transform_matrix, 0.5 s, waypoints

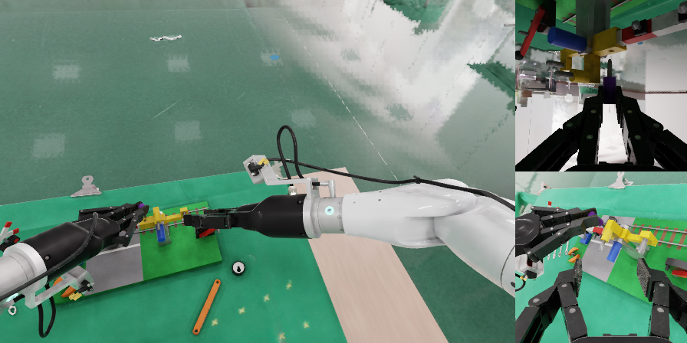R 553 -60 199, 43 75 -50, 44 -66 -61, 59. L 617 55 164, 64 -57 -52, 65 76 -2, 13. Camera 231 -48 742, 59 -23 -77, -24 -97 9
right matrix: 0.788 0.438 0.432 0.553 -0.047 -0.658 0.752 -0.060 0.613 -0.613 -0.498 0.199; gripper: 0.059
left matrix: -0.405 0.654 0.639 0.617 0.326 0.756 -0.568 0.055 -0.854 -0.022 -0.519 0.164; gripper: 0.013

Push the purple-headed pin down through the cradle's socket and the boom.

right matrix: 0.789 0.438 0.432 0.553 -0.046 -0.657 0.752 -0.060 0.613 -0.613 -0.498 0.199
left matrix: -0.413 0.654 0.634 0.616 0.326 0.756 -0.567 0.058 -0.850 -0.028 -0.526 0.158; gripper: 0.000
